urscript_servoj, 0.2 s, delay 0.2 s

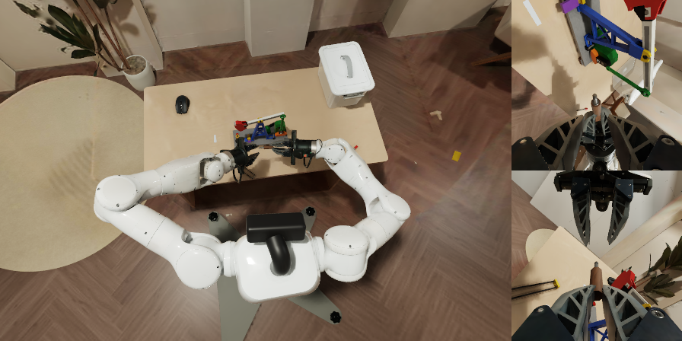R joints -51 -39 33 -85 17 -39 36, 448 -43 203, 18 97 -18, 71 0 71, 14. L joints -30 -37 53 -122 142 -4 -3, 422 23 233, 48 -70 -54, 71 -5 70, 24. Camera -32 48 1280, 33 -1 -94, -5 -100 0
servoj([-0.8868, -0.6839, 0.5807, -1.4778, 0.3044, -0.6810, 0.6252]) # right
rq_move(214) # right
servoj([-0.5199, -0.6453, 0.9243, -2.1301, 2.4868, -0.0651, -0.0526]) # left
rq_move(183) # left

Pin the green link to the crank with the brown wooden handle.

servoj([-1.0222, -0.6602, 0.5913, -1.5116, 0.3936, -0.6051, 0.4595]) # right
rq_move(255) # right
servoj([-0.4344, -0.6212, 0.8864, -2.0134, 2.2766, 0.1003, 0.0317]) # left
rq_move(182) # left
